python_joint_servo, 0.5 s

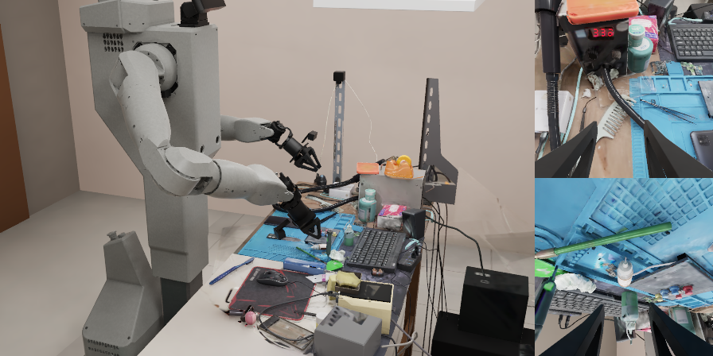R joints -58 -45 98 105 96 28 29, 518 -32 70, 43 37 -83, -65 76 0, 42. L joints -34 28 9 -130 35 40 -12, 418 333 165, 81 -3 -58, -3 -100 0, 44. Camera 975 -1712 894, -33 88 -34, 94 35 0
right.servo_j([-1.015, -0.787, 1.702, 1.831, 1.672, 0.490, 0.504])
right.gripper.move(0.042)
left.servo_j([-0.600, 0.492, 0.157, -2.266, 0.616, 0.700, -0.212])
left.gripper.move(0.044)

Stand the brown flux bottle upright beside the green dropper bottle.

right.servo_j([-1.017, -0.756, 1.724, 1.765, 1.724, 0.488, 0.416])
left.gripper.move(0.043)
